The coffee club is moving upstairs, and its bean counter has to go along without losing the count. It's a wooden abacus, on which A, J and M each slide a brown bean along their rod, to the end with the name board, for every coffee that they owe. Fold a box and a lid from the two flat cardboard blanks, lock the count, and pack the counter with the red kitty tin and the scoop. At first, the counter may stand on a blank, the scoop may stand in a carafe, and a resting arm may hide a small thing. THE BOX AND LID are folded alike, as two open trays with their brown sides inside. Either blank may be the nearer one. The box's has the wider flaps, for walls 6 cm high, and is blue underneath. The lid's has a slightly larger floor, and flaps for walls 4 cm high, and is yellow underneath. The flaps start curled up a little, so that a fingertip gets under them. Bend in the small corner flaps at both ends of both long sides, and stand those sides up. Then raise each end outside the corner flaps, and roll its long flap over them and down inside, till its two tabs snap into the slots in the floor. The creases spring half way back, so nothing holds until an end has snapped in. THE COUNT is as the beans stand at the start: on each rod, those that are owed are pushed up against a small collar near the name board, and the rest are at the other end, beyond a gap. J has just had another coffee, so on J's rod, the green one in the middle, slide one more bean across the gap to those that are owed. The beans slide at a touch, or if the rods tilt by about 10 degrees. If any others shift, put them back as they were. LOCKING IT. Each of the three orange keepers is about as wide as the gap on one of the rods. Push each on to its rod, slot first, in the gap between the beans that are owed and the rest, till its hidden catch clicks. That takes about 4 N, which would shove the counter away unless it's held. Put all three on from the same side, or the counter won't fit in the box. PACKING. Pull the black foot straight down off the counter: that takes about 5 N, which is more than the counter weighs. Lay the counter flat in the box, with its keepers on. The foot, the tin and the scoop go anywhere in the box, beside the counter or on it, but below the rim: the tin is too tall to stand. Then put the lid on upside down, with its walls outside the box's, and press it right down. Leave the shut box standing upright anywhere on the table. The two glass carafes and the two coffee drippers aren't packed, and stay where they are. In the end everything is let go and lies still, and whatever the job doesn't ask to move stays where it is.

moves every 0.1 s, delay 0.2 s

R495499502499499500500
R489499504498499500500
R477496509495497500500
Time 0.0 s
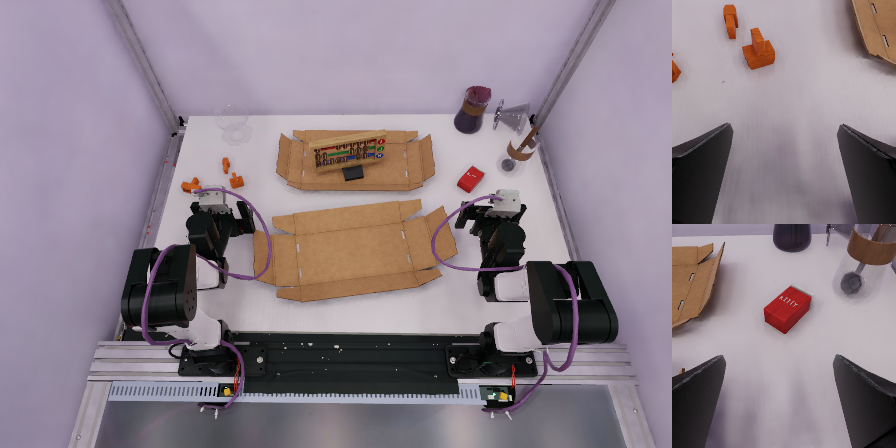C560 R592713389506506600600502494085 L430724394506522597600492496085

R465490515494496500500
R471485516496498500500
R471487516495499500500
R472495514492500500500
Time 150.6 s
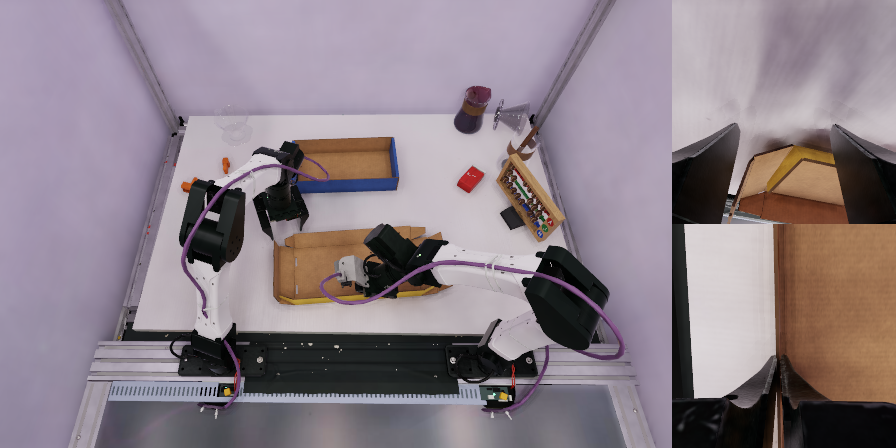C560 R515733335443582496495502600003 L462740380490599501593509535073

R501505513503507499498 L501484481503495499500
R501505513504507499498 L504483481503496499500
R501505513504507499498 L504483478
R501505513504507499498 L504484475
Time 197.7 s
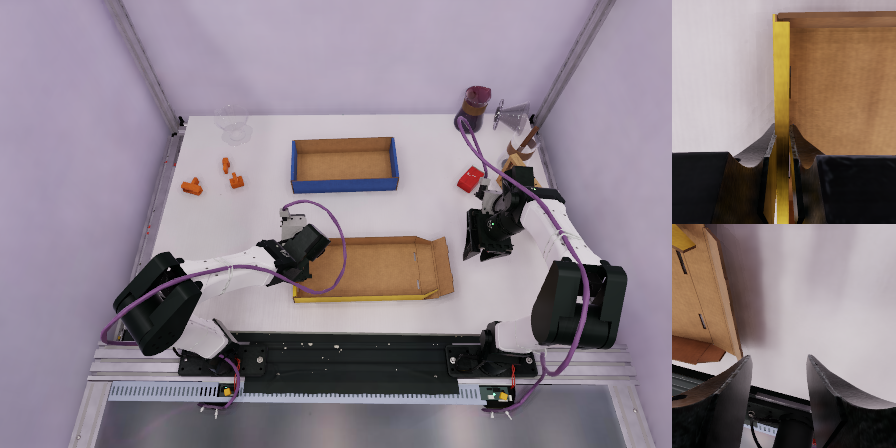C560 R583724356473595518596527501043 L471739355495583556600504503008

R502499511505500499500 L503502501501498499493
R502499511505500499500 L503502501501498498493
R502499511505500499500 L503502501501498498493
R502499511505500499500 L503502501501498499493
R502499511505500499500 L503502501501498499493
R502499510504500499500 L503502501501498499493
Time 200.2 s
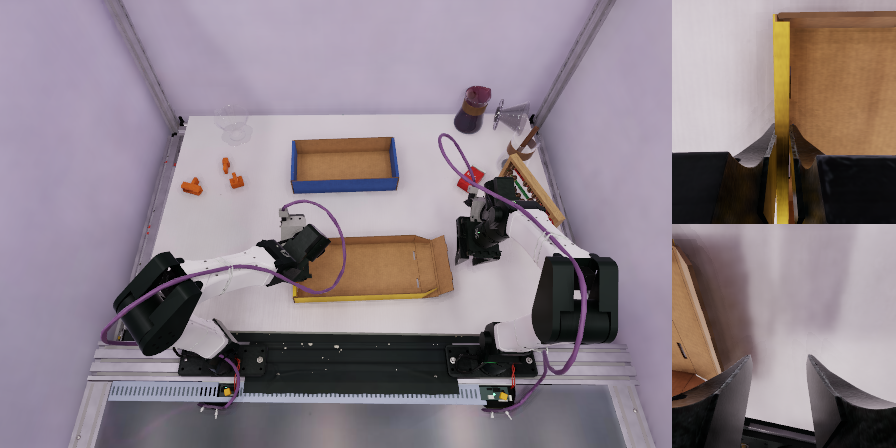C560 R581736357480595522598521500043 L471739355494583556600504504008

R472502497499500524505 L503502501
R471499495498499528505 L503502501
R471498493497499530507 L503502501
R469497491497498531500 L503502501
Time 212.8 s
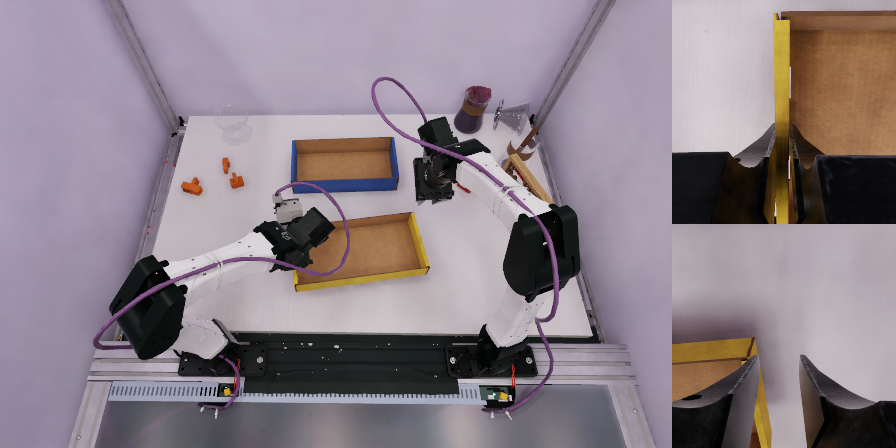C560 R556715395493591542600506504034 L470723356485582555598504519008

R497495555509503496500 L480473510505479493493
R497496555509504496500 L480474512506479492493
R495498554509504496500 L481474513506479492493
R494500552509504496500 L482473513507479492493
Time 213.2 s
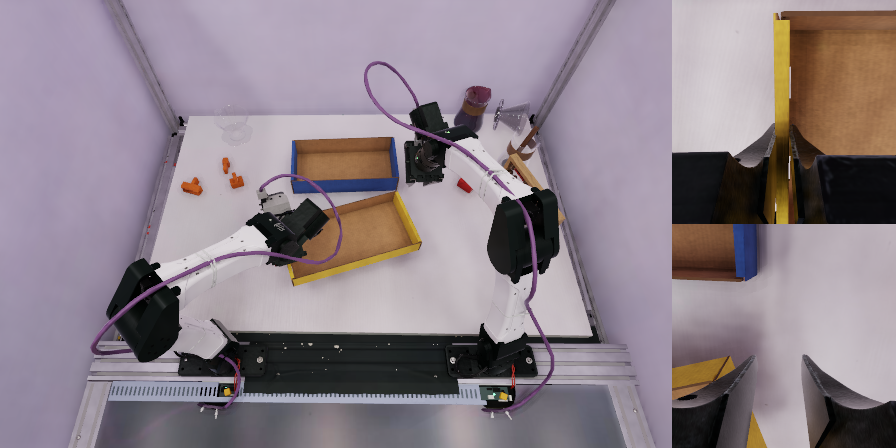C560 R551714410492588548600507504034 L464720358478581554593502536008

R493501549509504496500 L483473513507479492493
R489502549509504496500 L482473513507479492493
R486504547509504496500 L481473513507479492493
R483505545508504496500 L481473513507479493493
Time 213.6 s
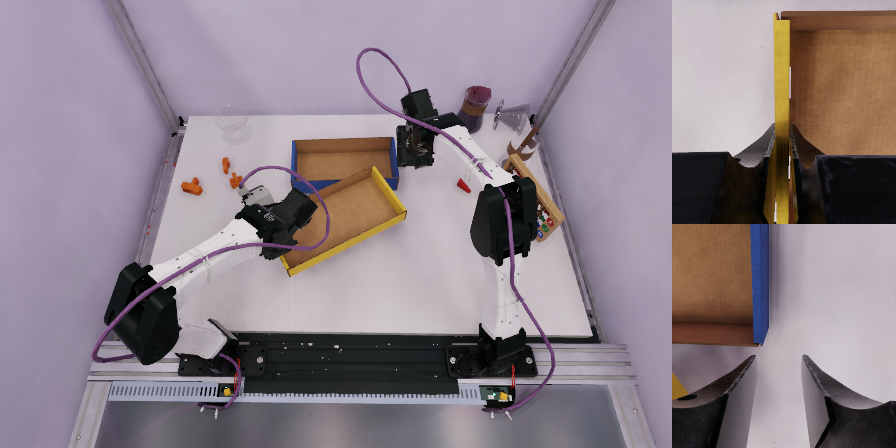C560 R548716423493585553600506504034 L458717361471581552585497552008

R489505530506504496500 L478472514508477492493
R496503515503504496500 L475471515508475492493
R504501504501505496500 L474471516508474492493
R507497504501505497500 L476473514508476493493
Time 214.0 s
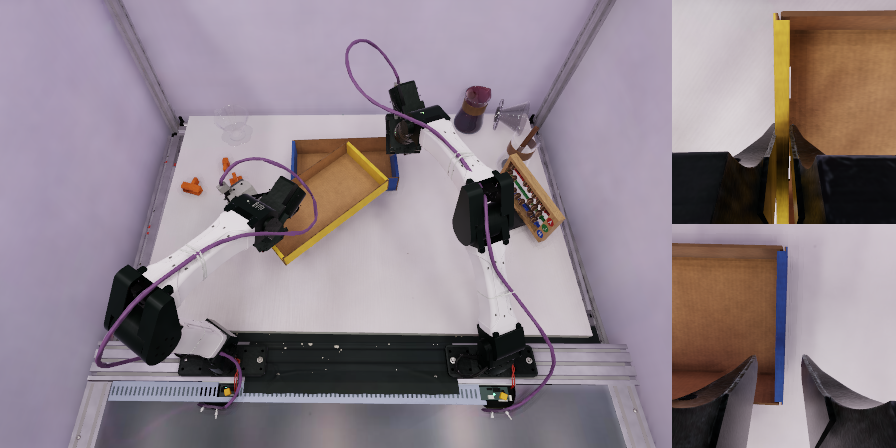C560 R542718434492581558600506505034 L452713365465580549573491567008

R506497504502505497500 L481476512507479494493
R506497504502504497500 L488483507504485496493
R506499503501504497500 L489485506503487496493
R506499503501504497500 L490486505503488496493
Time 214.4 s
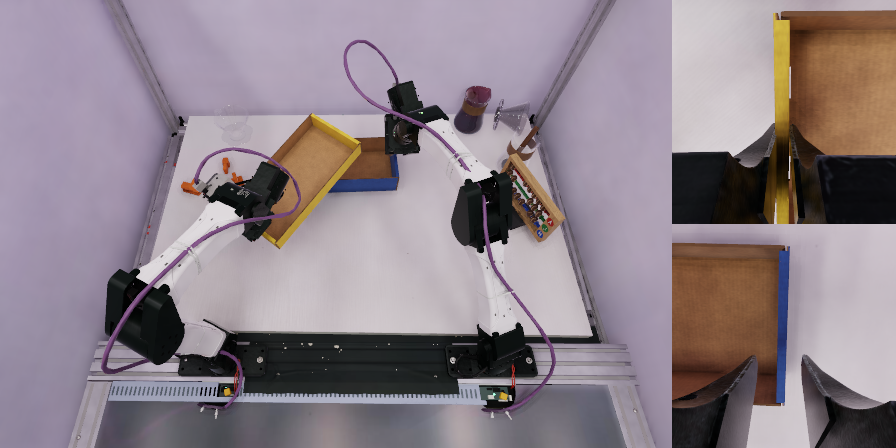C560 R542718434493581558600506504034 L446708368460579546558484580008

R506499503501504497500 L489485506504488496493
R506499503501504497500 L491485506504489496493
R506499503501504497500 L492485506504490496493
R506499503501504497500 L492485506504490497493
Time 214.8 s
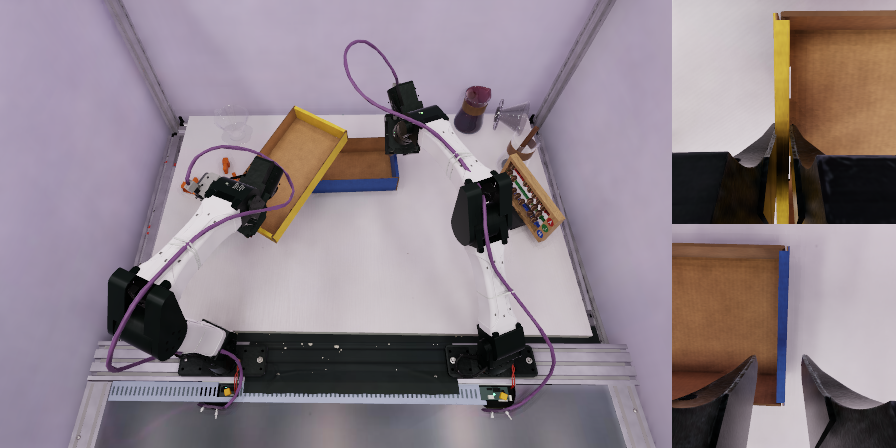C560 R542717434493581558600505504034 L443707369457579543551482584008

R504500503501503498500 L492485506503490497493
R503502501 L495487505503492497493
R501503500 L496488503503494498493
R501503500 L498489501502496498493
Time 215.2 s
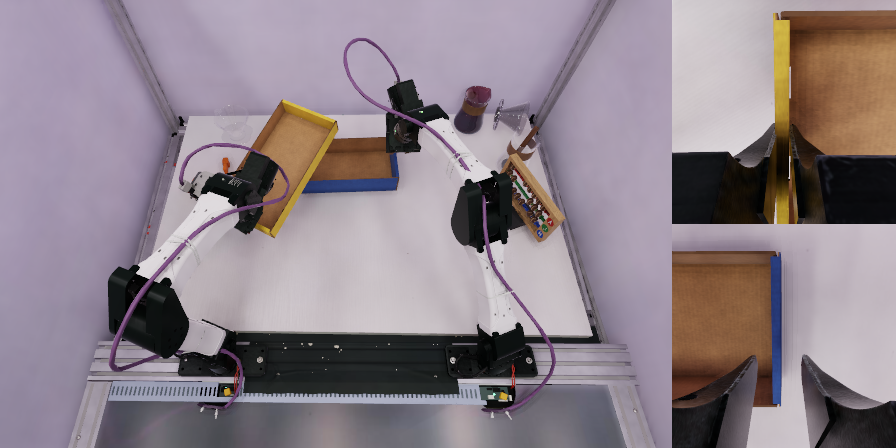C560 R543716435496580559600504501034 L441706371455579541545480587008

R501503500 L498489501502496498493
R500503500 L498489501502497498493
R501503500 L498489502503497498493
R500503500 L499489502503497498493
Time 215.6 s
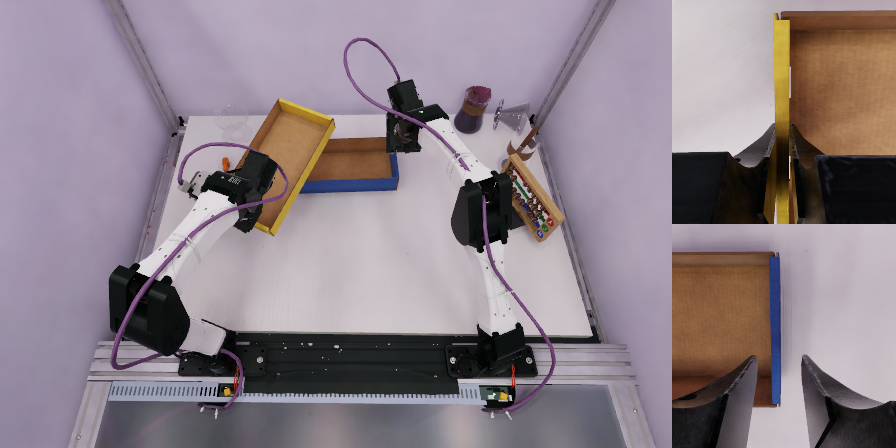C560 R544716435496580559600504501034 L441706371455580541544480587008

R500503500 L499489502503497498493
R500503500 L499489502503497498493
R501503500 L499489502503497498493
R500503500 L499489502503497498493
R500503500 L499489502503497498493
R500503500 L499489502503497498493
R500503500 L499492501502498499493
R500503500 L499495499
R500503500 L499497498
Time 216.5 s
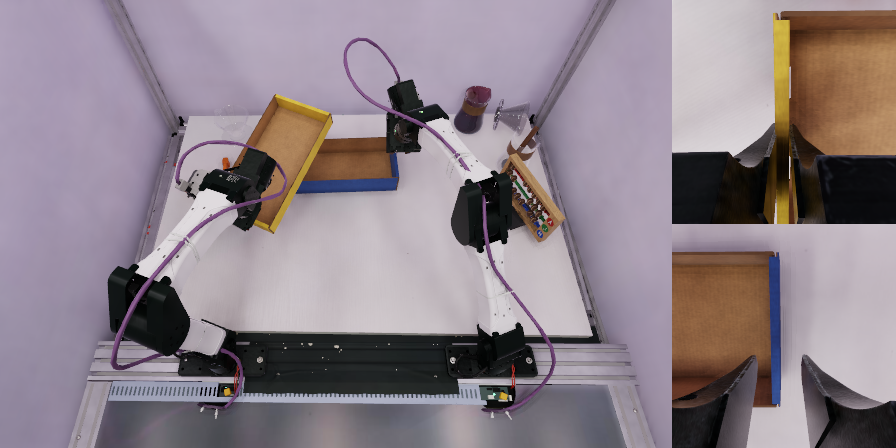C560 R544716435496580559600504501034 L441704371455579541542478588008

R500503500 L500497499
R500503500 L500497499
R500502500 L500497500
L500497500
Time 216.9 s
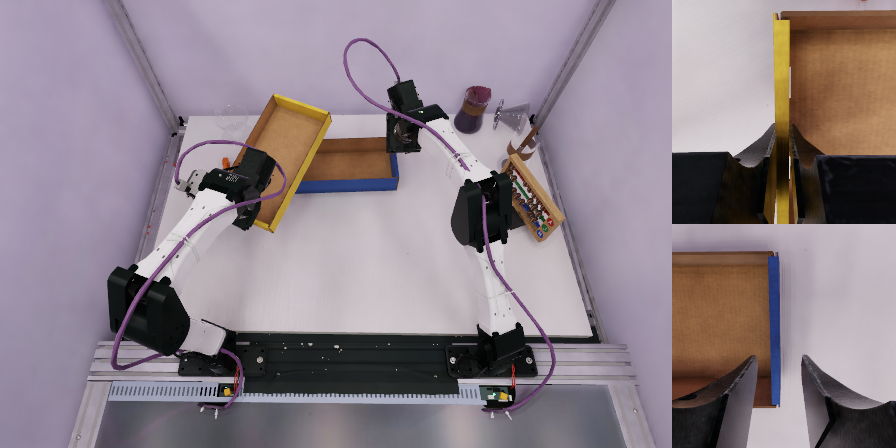C560 R544717435497581559600503501034 L441704371455579541542478588008

L500497499
L500497500
L500497500
L500497500
L500497500
R497511502 L500497500
R493523504500499500500 L500497500
R493532504 L500498499
R494539503
R497540501
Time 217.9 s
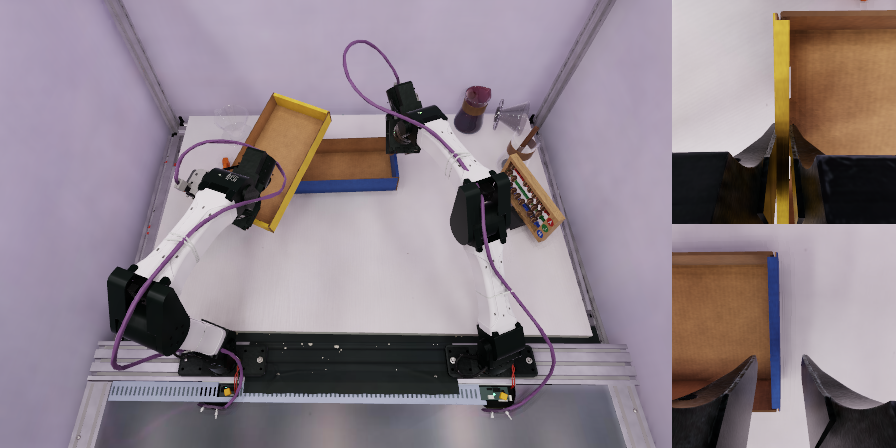C560 R543719435497581559600503501034 L441703371455579541542478588008

R498535503
R497532505503499501500
R497531506504499501500
R497523506503499501500
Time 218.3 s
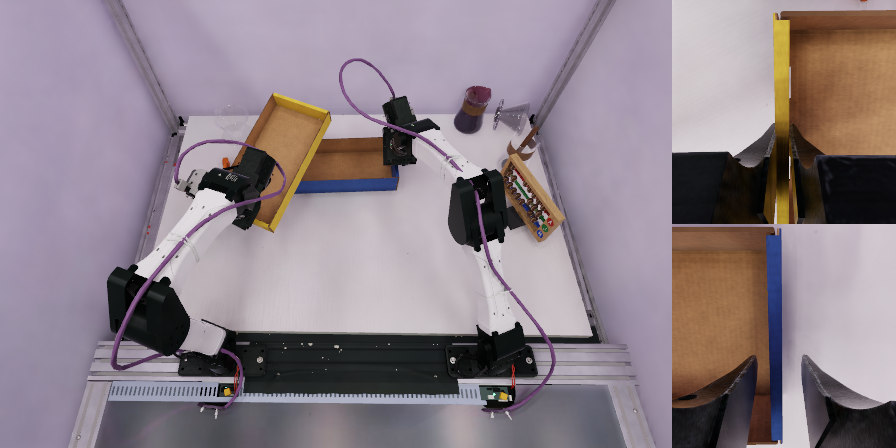C560 R543731434498582557600502501034 L441703371455579541542478588008

R498514505
R498506504
R498501503
R499501502502499501488
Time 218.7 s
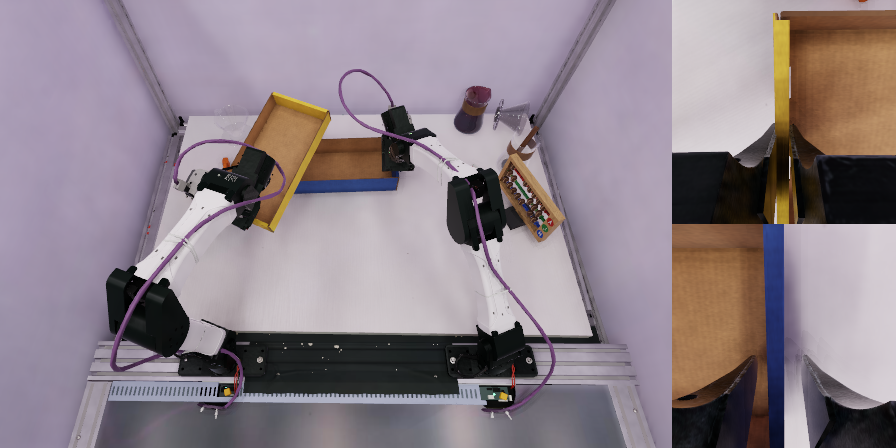C560 R543737435498582557600502501034 L441703371455579541542477588008

R499502501502499500488
R499502501501499500491
R500502500
R500502500
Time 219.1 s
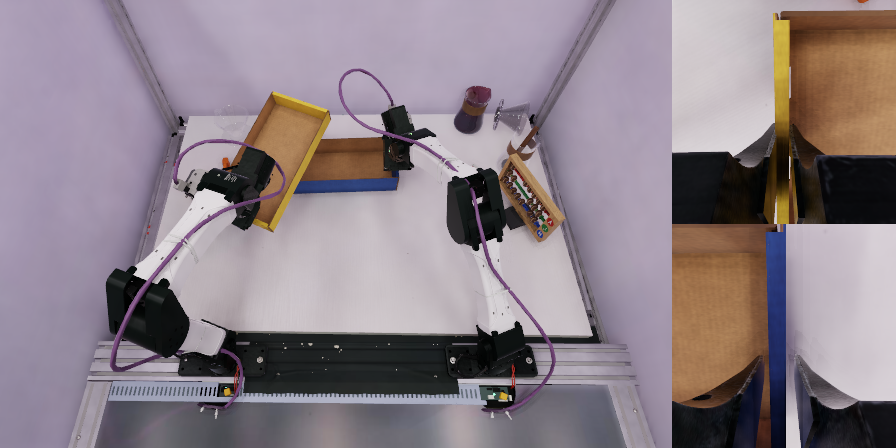C560 R542737435497581558600503501023 L440703371455579542541477588008

R500502500
R500502500501499500488
R500502500501499500488
R500503500501499500492
R500502500
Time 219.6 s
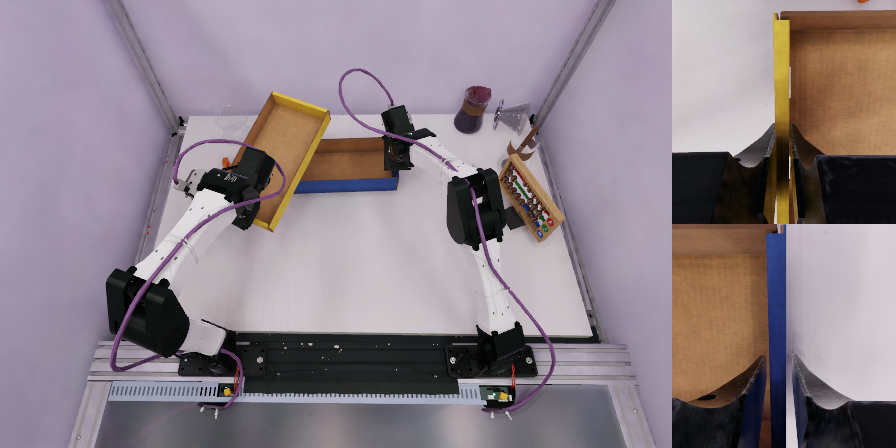C560 R542737435497581558600503501016 L440703371455579542541477588008

R500502500
R500503500
R500503500501499500489
R500502500501499500489
R500503500501499500492
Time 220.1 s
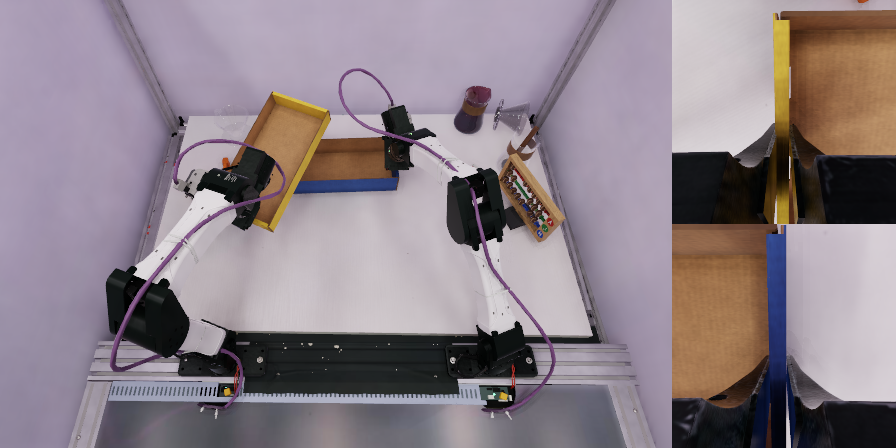C560 R542737435497581558600503501010 L440703371455579542541477588008

R500503500501499500492
R500503500501499500492
R501498492
R501493484
R503492469
R504491455
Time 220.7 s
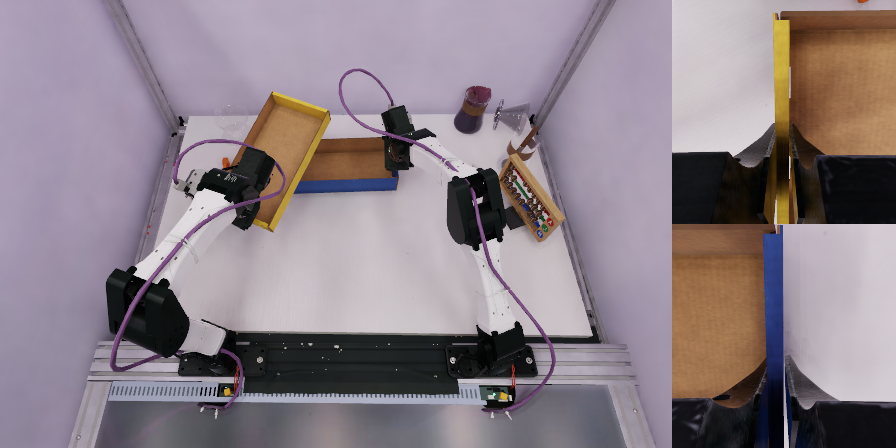C560 R542736435497580560600503501009 L440703371455579542541477588008

R503491460
R502491460
R502491462
R503490463
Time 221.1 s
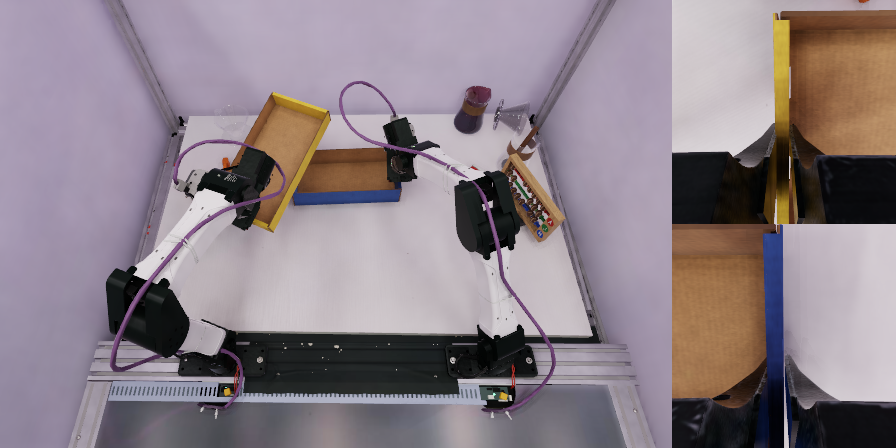C560 R543737424498581558600502502009 L440703371455579541542478588008

R503490458500501501492
R502490458
R503490463
R504489459
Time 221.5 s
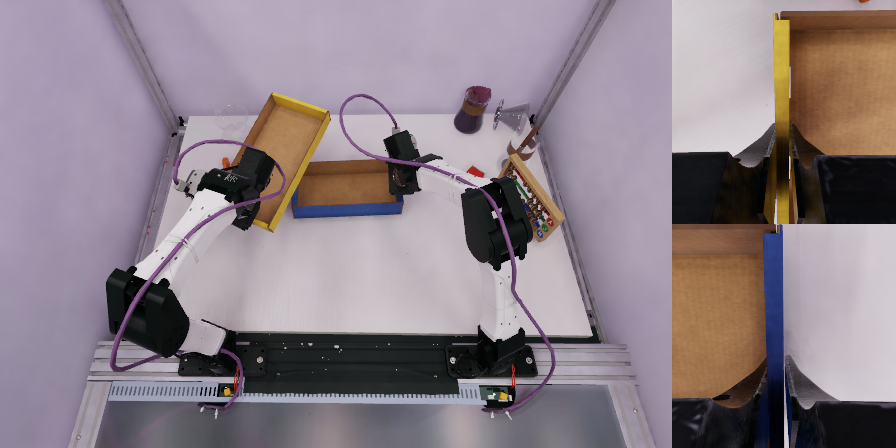C560 R544737412498581558600502501009 L440703371455579541542478588008

R504489459
R504489464503501501492
R504488462503501501492
R504488462503501501492
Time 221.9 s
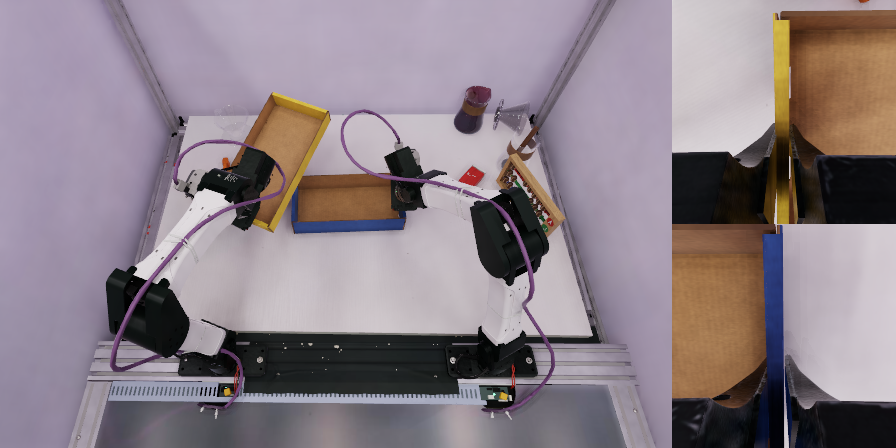C560 R545737401498582557600501501009 L440703371455579541542478588008

R504489467503501502492
R504489464503501502492
R505489463504501502492
R505491466503502501492
